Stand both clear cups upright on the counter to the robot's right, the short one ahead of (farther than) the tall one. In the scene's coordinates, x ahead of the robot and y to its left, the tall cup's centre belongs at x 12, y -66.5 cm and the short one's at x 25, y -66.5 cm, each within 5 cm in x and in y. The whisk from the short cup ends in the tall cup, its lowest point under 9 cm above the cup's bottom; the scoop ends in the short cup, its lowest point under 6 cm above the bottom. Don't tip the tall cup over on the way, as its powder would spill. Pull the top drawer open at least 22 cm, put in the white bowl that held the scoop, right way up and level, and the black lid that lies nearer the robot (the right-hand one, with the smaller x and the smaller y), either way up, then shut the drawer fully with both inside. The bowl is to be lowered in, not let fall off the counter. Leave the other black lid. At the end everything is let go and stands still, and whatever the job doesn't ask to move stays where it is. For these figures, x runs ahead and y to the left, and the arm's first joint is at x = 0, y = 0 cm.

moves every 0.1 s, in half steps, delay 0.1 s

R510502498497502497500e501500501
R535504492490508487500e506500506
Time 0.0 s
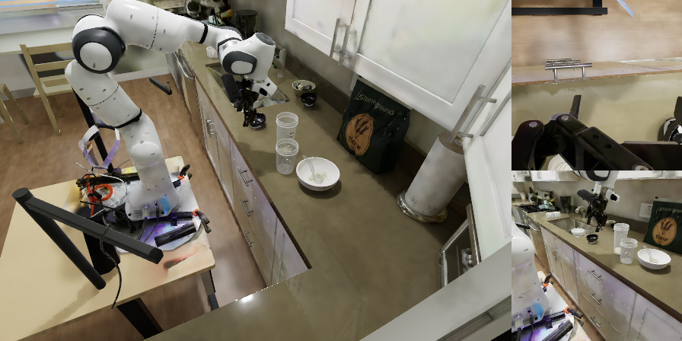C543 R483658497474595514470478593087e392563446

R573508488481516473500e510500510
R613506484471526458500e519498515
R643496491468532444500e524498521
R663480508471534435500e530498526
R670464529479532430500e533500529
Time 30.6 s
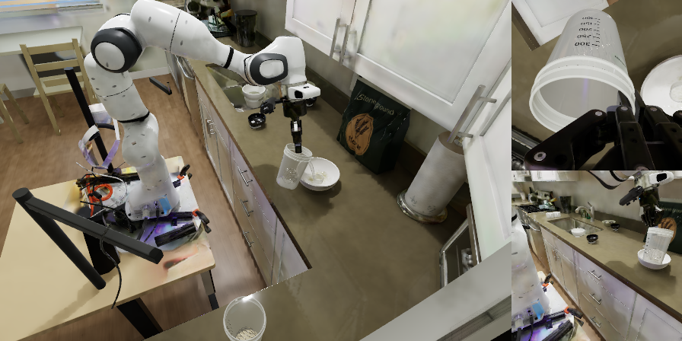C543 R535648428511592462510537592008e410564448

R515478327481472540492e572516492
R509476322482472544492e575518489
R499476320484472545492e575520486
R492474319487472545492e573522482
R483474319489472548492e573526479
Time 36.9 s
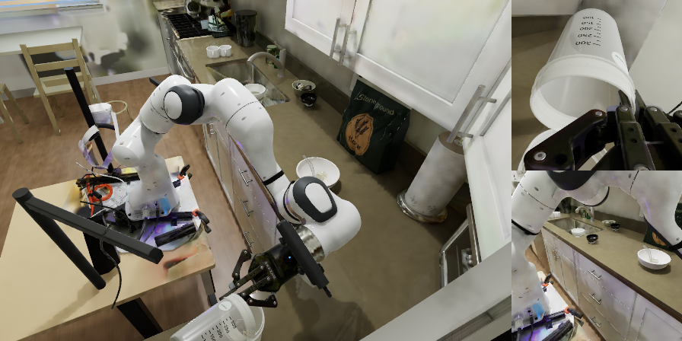C543 R482639307416504447449464578008e461599426

R492492511487504510492
R489490509490504504492
R487486507493504502492
R487486507493504502492
R487488507494504500492
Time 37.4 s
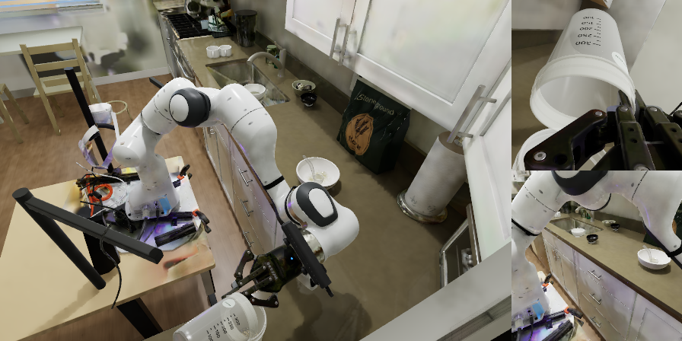C543 R482639308415499447451465579008e463601427

R490492507494504500492
R492498506
R496502504
R497506503
R497506503
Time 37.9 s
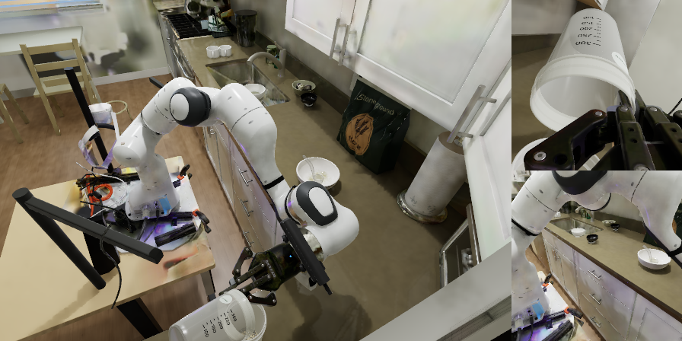C543 R481638308415497448452467581008e463601427

R497506503
R496504501
R496502501
R499502501
hold
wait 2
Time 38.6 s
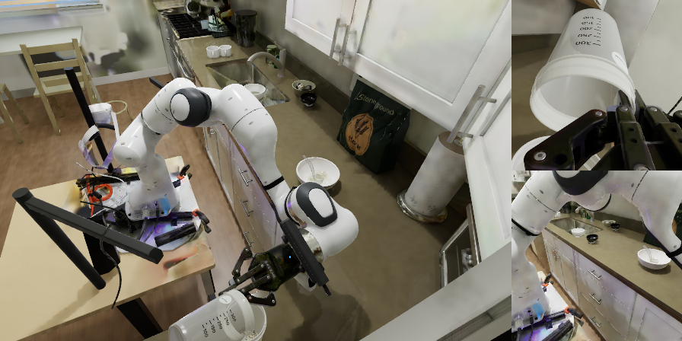C543 R481638309414497448452467581008e463602427

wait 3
R490502507501504490492
R485504516500508480492
R475506526500514466492
R469504534498516456492
R468502539498520448492
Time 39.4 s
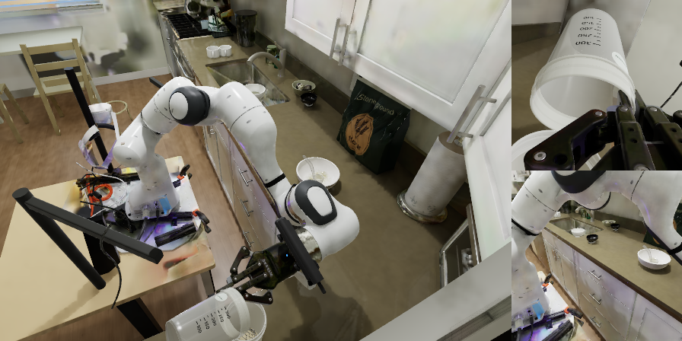C543 R479640311412505452453472584008e462600427

R467502540498520445492
R469504543498520445492
R474508544498520445492
R482512547498520445492
R492514548498520445492
